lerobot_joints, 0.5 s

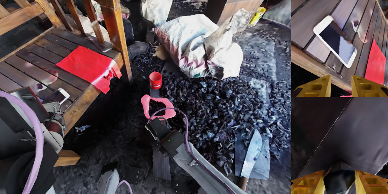R joints 46 80 48 -47 0 0, 178 2 80, 13 15 -98, 72 -70 -1, 30. L joints 25 56 89 -70 -29 -75, 166 350 403, 42 73 -53, 72 9 69, 20. Camera 102 21 700, 45 14 -88, 16 -98 -7
{"right_j1.pos": 46.2, "right_j2.pos": 79.7, "right_j3.pos": 47.7, "right_j4.pos": -46.7, "right_j5.pos": -0.3, "right_j6.pos": 0.5, "right_grip.pos": 33, "left_j1.pos": 24.8, "left_j2.pos": 56.4, "left_j3.pos": 89.1, "left_j4.pos": -70.4, "left_j5.pos": -29.4, "left_j6.pos": -75.3, "left_grip.pos": 22}

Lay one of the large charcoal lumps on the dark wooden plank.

{"right_j1.pos": 46.2, "right_j2.pos": 79.6, "right_j3.pos": 47.8, "right_j4.pos": -47.1, "right_j5.pos": 0.2, "right_j6.pos": 0.4, "right_grip.pos": 46, "left_j1.pos": 24.8, "left_j2.pos": 56.4, "left_j3.pos": 89.1, "left_j4.pos": -70.4, "left_j5.pos": -29.4, "left_j6.pos": -75.3, "left_grip.pos": 22}
